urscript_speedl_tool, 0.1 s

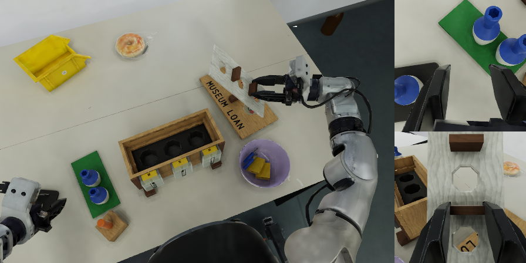R 139 504 345, -97 18 17, 17 -1 99, 32. L -322 588 104, 16 76 63, 97 1 -25, 38. Camera 688, 0 91 42, 100 0 0

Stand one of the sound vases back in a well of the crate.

speedl(in_tool([0.000, 0.000, 0.000, 0.00, 0.00, 0.00]), a=5) # right
rq_move(255) # right
speedl(in_tool([0.068, 0.136, 0.066, -0.28, 0.01, 0.35]), a=5) # left
rq_move(138) # left
